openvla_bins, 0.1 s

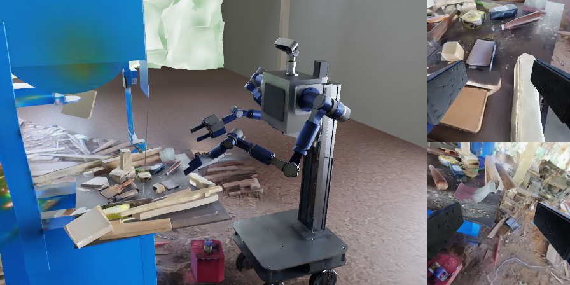R -110 -45 2299, -88 44 -17, -42 -58 70, 86. L -104 134 1830, -56 43 71, 69 -24 68, 73. Camera 860, 0 -94 -34

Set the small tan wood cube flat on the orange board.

128 128 128 128 128 128 255 107 128 123 132 111 129 219
